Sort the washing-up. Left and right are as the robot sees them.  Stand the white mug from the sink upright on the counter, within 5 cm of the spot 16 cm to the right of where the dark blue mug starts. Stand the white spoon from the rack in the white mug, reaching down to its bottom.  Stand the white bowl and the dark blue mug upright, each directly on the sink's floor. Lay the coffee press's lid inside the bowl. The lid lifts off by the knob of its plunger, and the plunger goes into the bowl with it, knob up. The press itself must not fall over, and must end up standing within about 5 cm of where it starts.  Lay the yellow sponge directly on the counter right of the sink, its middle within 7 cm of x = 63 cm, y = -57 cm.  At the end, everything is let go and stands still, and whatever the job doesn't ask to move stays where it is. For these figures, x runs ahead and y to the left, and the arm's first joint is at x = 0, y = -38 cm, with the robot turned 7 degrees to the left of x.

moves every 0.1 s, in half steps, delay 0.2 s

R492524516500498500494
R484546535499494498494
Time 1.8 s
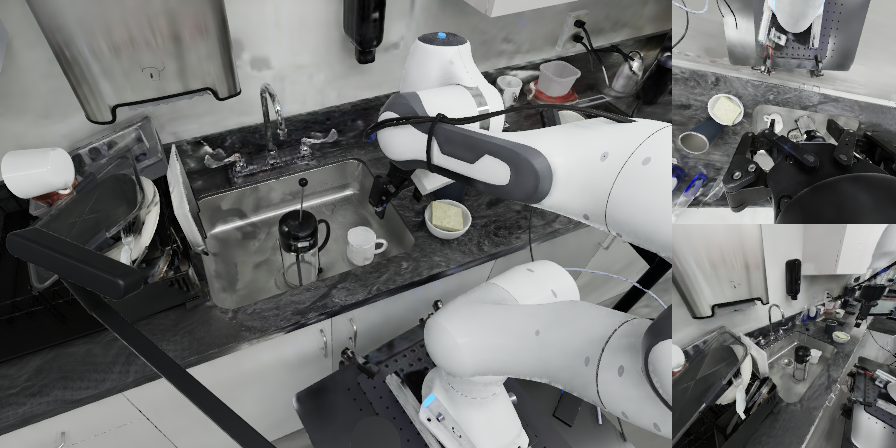C548 R529656399494600502415496447088e586577293

R482548536499494498494
R478562546498492496487
R475568554497492497487
R471574560498490496487
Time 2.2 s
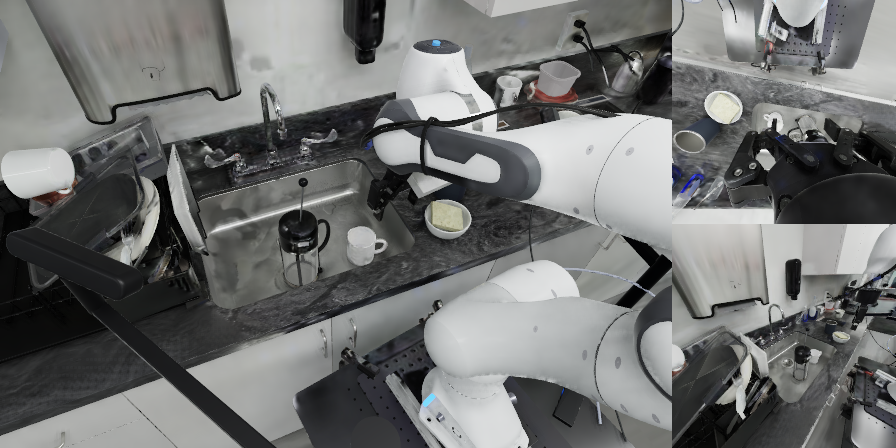C548 R527661403494600502416496446082e584574298

R470580563497490497482
R471582564497490497482
R471578566497490497482
R470576569497492497488
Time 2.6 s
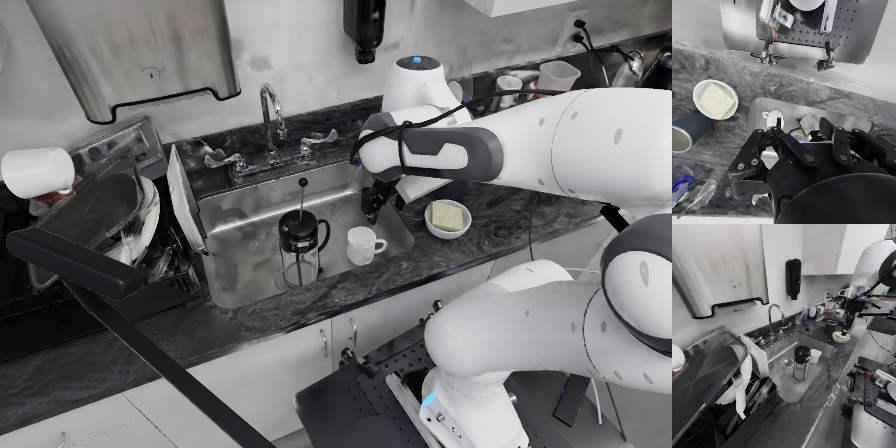C548 R523673410495600502418497442055e578567309

R467574572498492496492
R467574572498492496492
R465576573497490497500
R465578573497490497500
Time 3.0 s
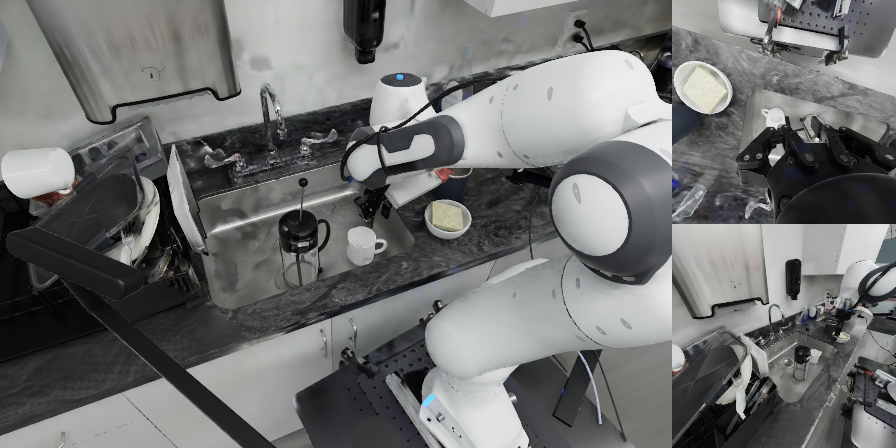C548 R520684418497600502420499440043e570563325

R465578573497492497500
R465582571497492499500
R463584567497494499500
R463584567498494501500
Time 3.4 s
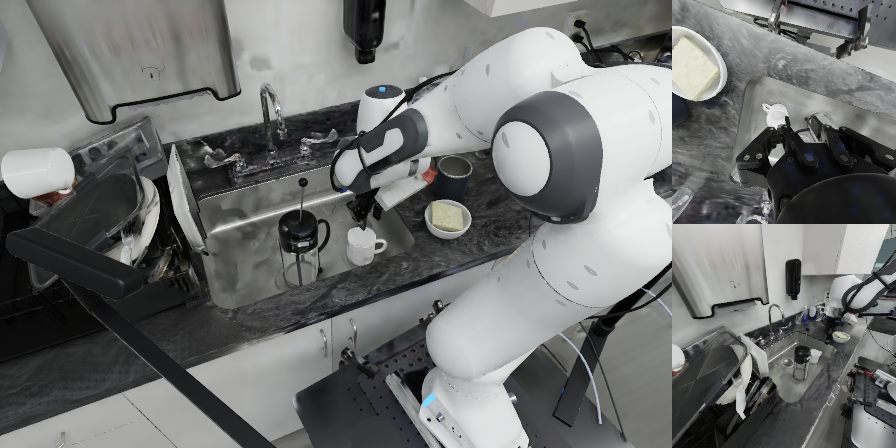C548 R516695426500600501423500436043e560562340

R468586559498494501500
R471584551
R477578542
R480566534498496501500
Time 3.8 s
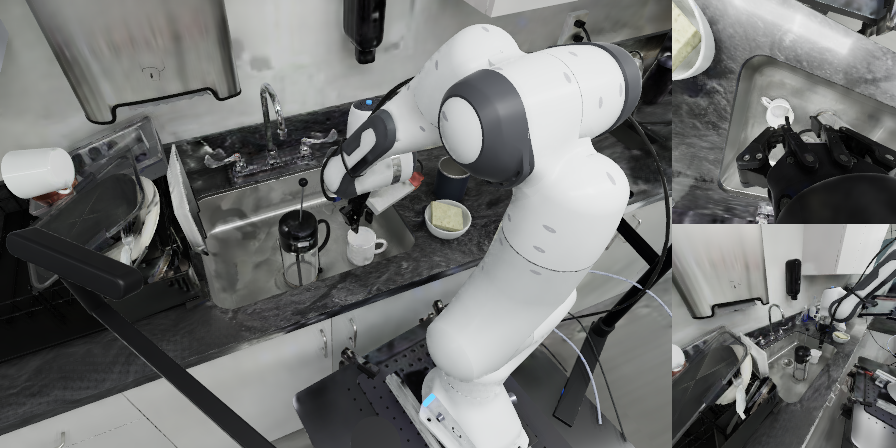C548 R513707433500600500425501433043e551565354

R481546527
R483536522
R484528518
R484526513
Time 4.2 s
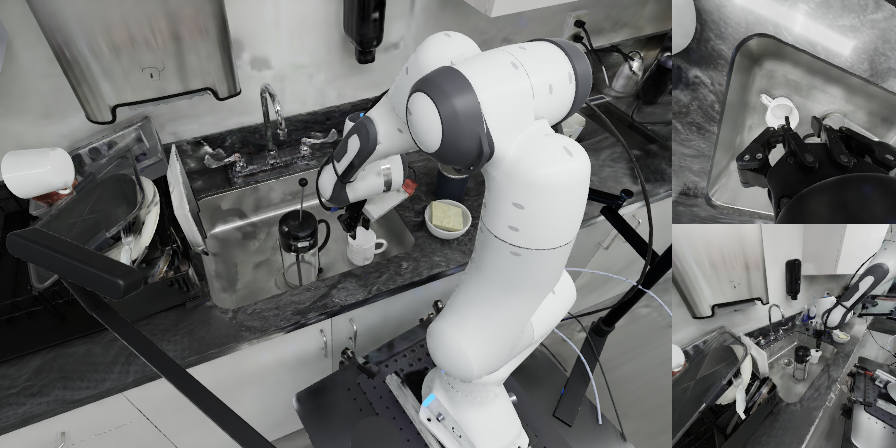C548 R512716436502600499426501432043e545569363

R485524511
R485524511
R488522512
R488522512
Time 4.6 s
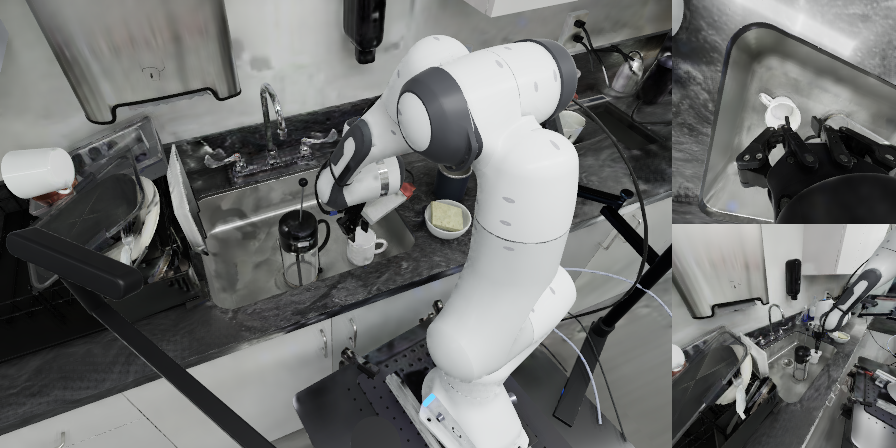C548 R512719436502600499427501432043e543570365

R488520512
R488516512
R488510512
R489506511
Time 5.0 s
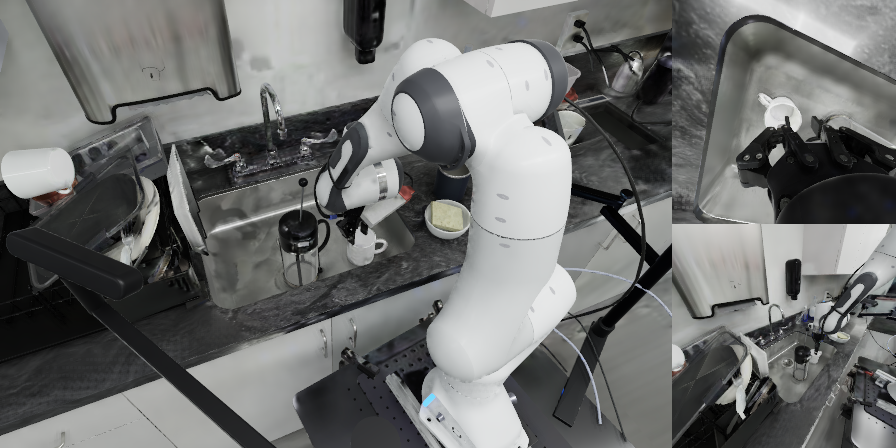C548 R511722436502600499427501432043e542571367

R489504511
R489502511
R489502511
R492502508
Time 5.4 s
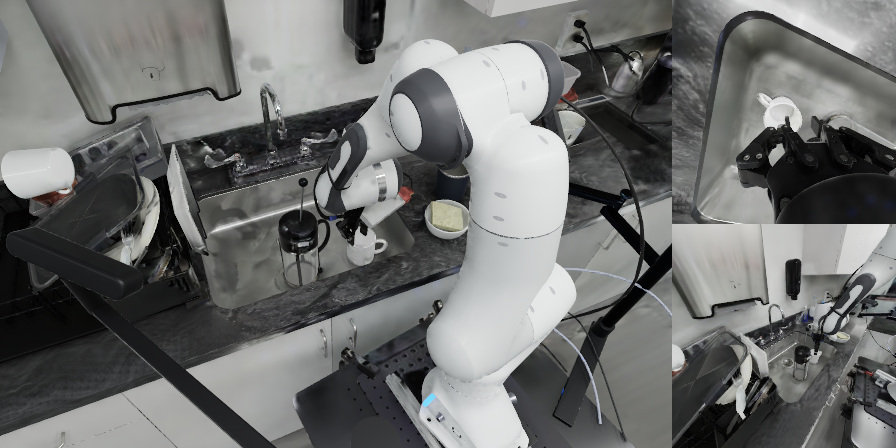C548 R511722437501600499427501432043e541572368

R496504506
R499504503
hold
hold
